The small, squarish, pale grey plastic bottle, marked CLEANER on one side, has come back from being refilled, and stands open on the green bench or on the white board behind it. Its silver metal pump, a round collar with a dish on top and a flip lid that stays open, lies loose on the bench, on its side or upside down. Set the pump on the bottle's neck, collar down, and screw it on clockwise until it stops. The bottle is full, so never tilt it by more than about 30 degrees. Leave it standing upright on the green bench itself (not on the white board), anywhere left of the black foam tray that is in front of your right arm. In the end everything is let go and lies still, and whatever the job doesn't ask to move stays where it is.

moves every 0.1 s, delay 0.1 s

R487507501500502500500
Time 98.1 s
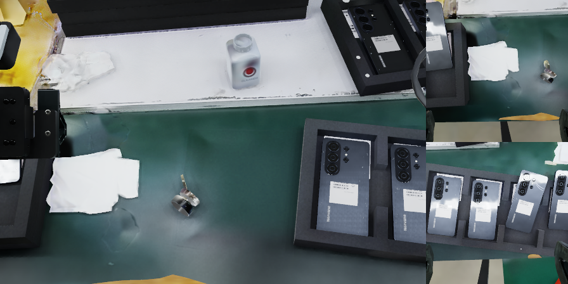C560 R575613317503591542600498498098 L436614319504587550600499495098

R474514502499505500500
R464518502499507500500
R465516503501510499494
R469515504502513499494
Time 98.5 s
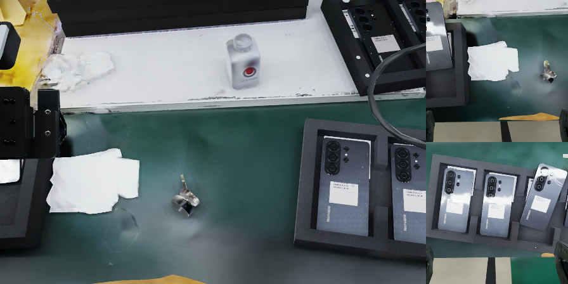C560 R565619317501592538600499499097 L436614319504587550600499495098

R471515504502514499500
R471515505503515499500
R470515506503515498500
R470516506502515498500
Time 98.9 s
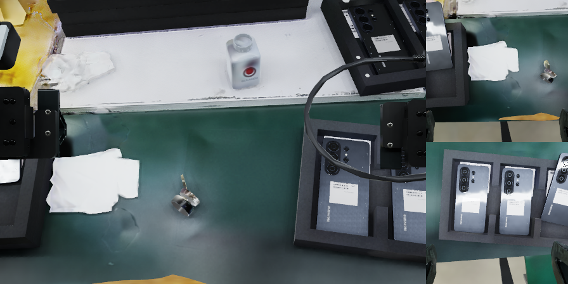C560 R552625316504593537600499492093 L436614319504587550600499495098

R470518508502516498492
R470520508501516498492
R471520507501515498500
R470519507502515499500
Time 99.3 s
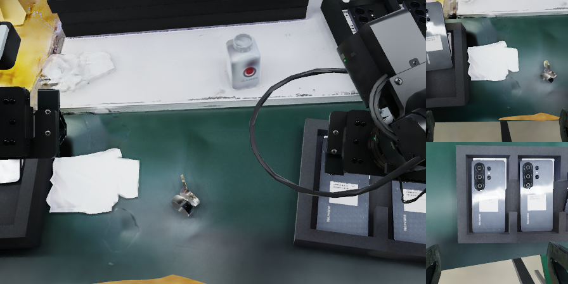C560 R539631317508593535599498484086 L436614319504587550600499495098

R469520506502514498500
R469520505501514498500
R468520505501513498493
R468517507502513498493
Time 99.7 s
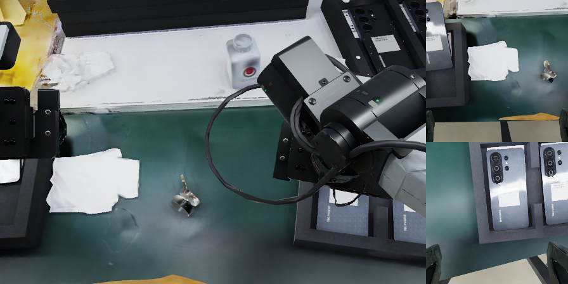C560 R527639318512594532597496475084 L436614319504587550600499495098

R467513508504513499500
R465512509504513499500
R466513508504512499500
R466514508503512498500
